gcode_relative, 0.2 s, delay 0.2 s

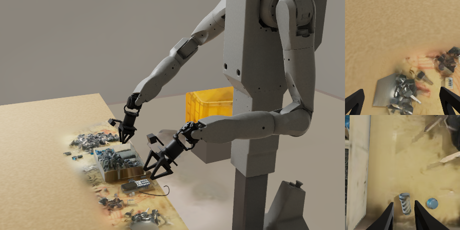R 556 -359 38, 34 4 -94, 10 -99 -1, 25. L 595 279 187, 79 7 -61, -2 -99 -14, 89. Base. Head 0 57. Camera 941 1515 874, -31 -89 -34, -94 33 0

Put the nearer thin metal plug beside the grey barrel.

T1 G91 G1 X-3.9 Y17.2 Z13.0 A-1.1 B0.3 C-0.7 S20.4
